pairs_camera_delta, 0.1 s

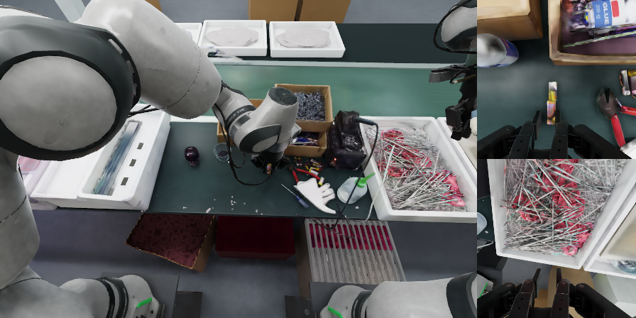R 612 -68 576, 14 85 51, 97 -21 8, 25. L 109 40 781, 2 53 85, 100 7 -7, 25. Camera 702, -2 -52 -85

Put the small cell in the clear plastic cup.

R: position x=-6 y=+1 z=-5 rotation rx=+2.3 ry=-1.2 rz=+1.2 grip=+1 | L: position x=+5 y=-4 z=+6 rotation rx=+0.3 ry=+0.1 rz=-0.1 grip=+1
